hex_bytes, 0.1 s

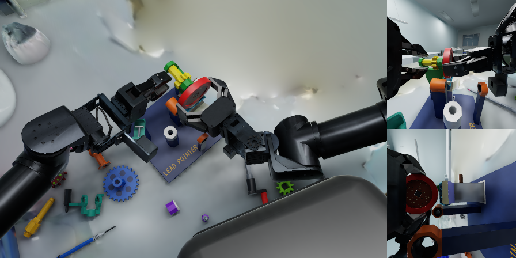R -4 724 281, -65 22 73, -75 -3 -66, 96. L -73 707 298, 69 31 65, -24 95 -20, 30. Camera 907, 0 97 25, 100 0 0

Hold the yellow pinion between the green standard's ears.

7E980280D8028037F856E80A800804800800800B7D
